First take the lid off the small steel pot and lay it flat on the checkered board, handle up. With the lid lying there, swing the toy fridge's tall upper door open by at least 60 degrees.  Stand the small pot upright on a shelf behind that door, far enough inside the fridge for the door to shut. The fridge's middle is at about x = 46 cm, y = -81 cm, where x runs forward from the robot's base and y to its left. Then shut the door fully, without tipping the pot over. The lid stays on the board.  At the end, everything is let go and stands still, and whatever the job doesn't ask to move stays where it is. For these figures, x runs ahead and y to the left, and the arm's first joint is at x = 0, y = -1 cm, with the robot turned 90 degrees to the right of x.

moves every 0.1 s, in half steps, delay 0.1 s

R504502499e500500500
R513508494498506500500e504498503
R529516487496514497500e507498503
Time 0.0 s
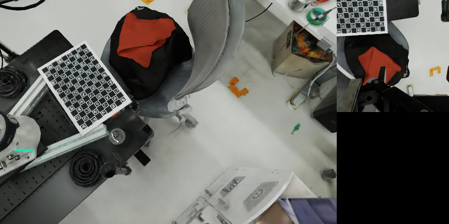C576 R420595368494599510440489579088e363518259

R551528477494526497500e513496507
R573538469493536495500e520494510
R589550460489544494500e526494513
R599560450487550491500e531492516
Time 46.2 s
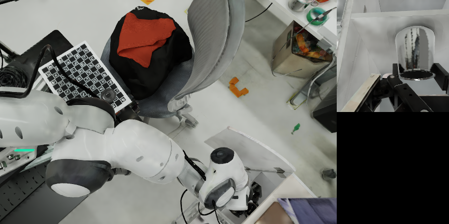C576 R580723211546570445577501564056e457617261

R497504504500498500526
R497504504500498500526
R497504504500498500526
R500498502500498500519
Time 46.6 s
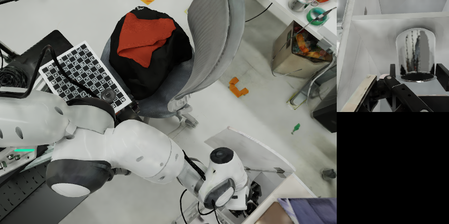C576 R580725211545570445577501564067e457617261

R506488501500498498509
R510482500
R508482500
R505484497
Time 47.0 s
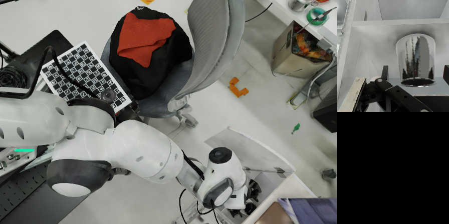C576 R580725212546571446576501565081e457618261

R501488494
R499494496
R494498497
R494502499
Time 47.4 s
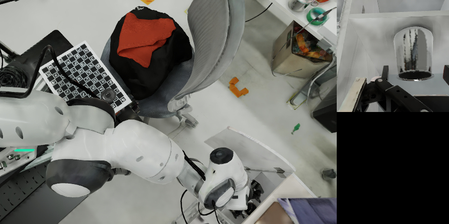C576 R581723211546570446576500565081e457617261

R476480520
R462458539
R445432554
R431412562
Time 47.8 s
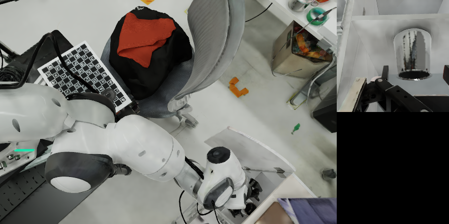C576 R579722214548570447574500567081e459612265

R419392562499504504486
R407382559501502504486
R397374555501500504476
R394370555503500505486
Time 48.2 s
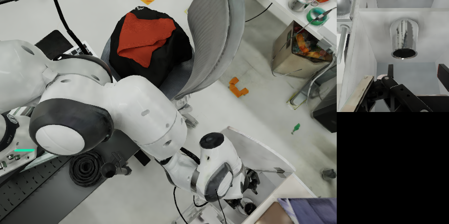C576 R573706222550569447573501569067e460593280

R403372560503498505474
R415376569504498503483
R444382587502496502471
R468388600502494502478
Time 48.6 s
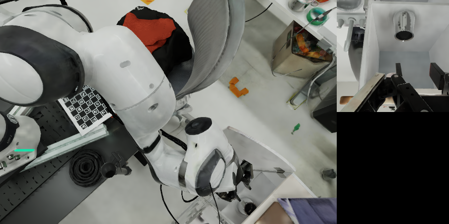C576 R562687231551569449570501571042e454574294

R493390611500492502473
R505388609498490502483
R523398612495488503475
R535408611495488503484
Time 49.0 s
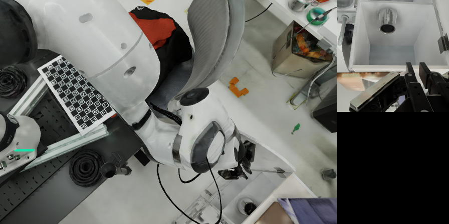C576 R562671247554569452567499574012e446559299

R541434592497490504493
R542456565497492504500
R543474541497494504500
R542484525497496504500
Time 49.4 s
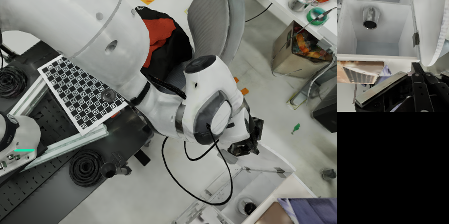C576 R565661262556570455563499577000e441551298

R540488516
R538488514
R536488513496498501500
R534488513
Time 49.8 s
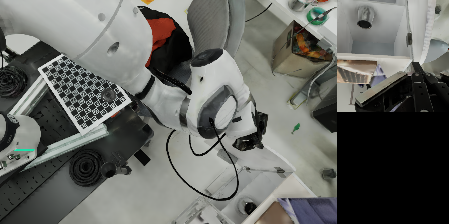C576 R568660265555571456562500578000e442551296

R534488513
R534490513
R531492510
R526494505
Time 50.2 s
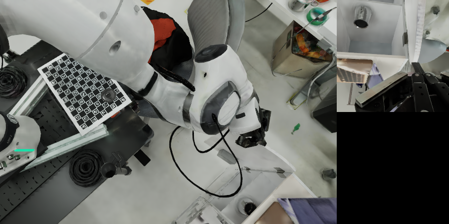C576 R570659267556571457561500579000e442551296

R524494501
R523496496
R523496496
R521496498
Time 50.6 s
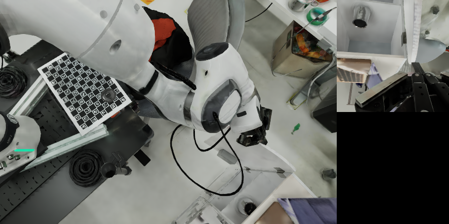C576 R571659268556571457561500579000e442551296

R520498500
R515500499
R510504500
R506506499
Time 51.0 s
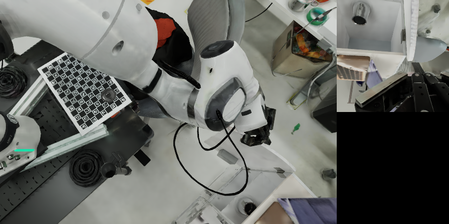C576 R573658268555570456562501579000e443552295

R502504500
hold
hold
hold
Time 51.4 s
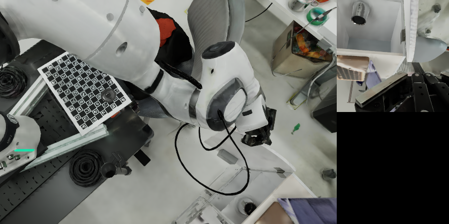C576 R574659268555570455562502579000e444553295

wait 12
R514508521504490503500
R531516541507480507500
R534538543508474510500
R532556533510472510500
R526576513508472510500
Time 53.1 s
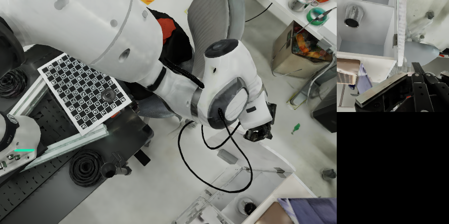C576 R575661273556573461556502583000e445554292

R522592502506472509500
R512576492505478505500
R503552486504486503500
R495530483502492500500
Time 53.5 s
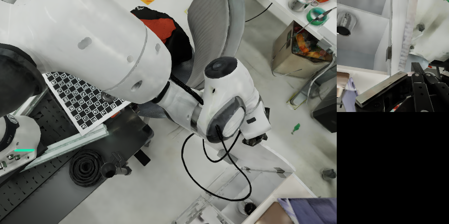C576 R575670272556577469546502589000e449557288

R489514482502494498500
R482512478500494498500
R475512473
R467512471
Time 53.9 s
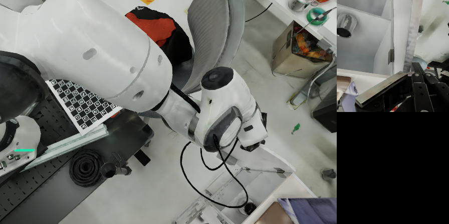C576 R574672269556577471544501590000e449558287

R463510472
R453510470502508500500
R443508467502514500500
R429510458502520500500
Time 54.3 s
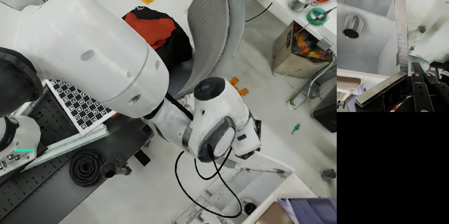C576 R570674263556577470545502589000e449558287

R420510450502522500500
R430510460504518501500
R432512454504520501500
R431516448504522501500
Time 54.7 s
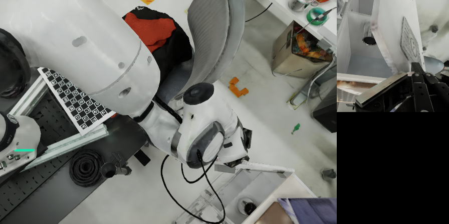C576 R561675256552577464554502584000e447556291

R440514454504520501500
R453524446502522498500
R468530437501524496500
R479532439501522496500
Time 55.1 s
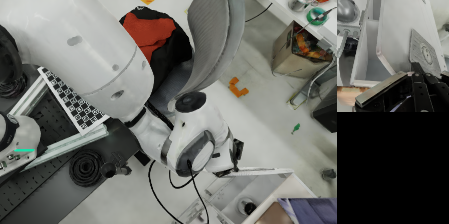C576 R554678247548578459563502578000e446555292

R491544431497524493500
R498552426497526493500
R506550436495522493500
R522550431493520493500
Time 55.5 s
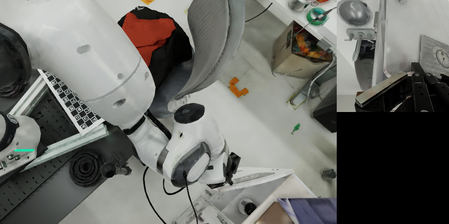C576 R550682237543577453572502569000e448559293

R533550425491520492500
R532540439493516493500
R536538442495512493500
R535536444495510493500
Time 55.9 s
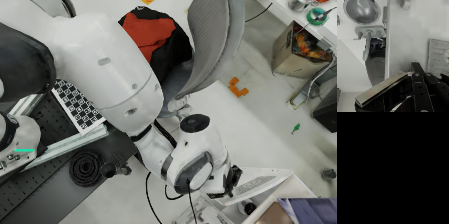C576 R552686228540575447578502563000e451565292

R537532448497508495500
R536530452497506495500
R534526462
R530524469
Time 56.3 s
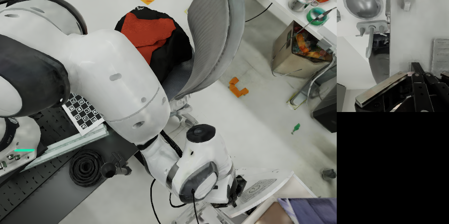C576 R555688220540573444580502560000e454570289

R527522479
R524522482
R522520484
R522520484
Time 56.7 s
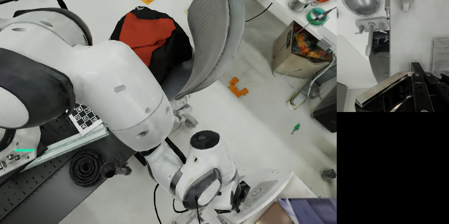C576 R558689216540572444581501559000e455572286

R520520483
R520520481
R517520487
R514520492
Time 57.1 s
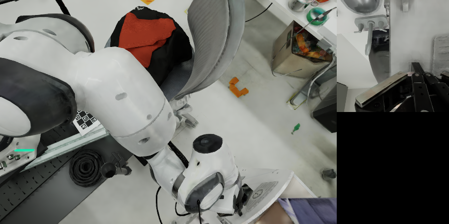C576 R559689214540572444581500558000e456573283

R514518492
R511516494
R497510514
R481502535
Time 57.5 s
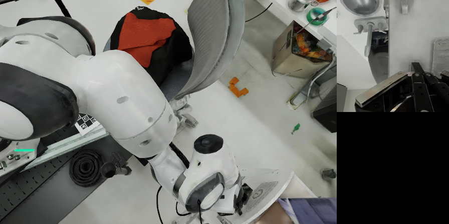C576 R559690215540573444581501559000e456573283

R468486559502498502525
R455474575504500503525
R449468572506502503521
R437442581511504506540
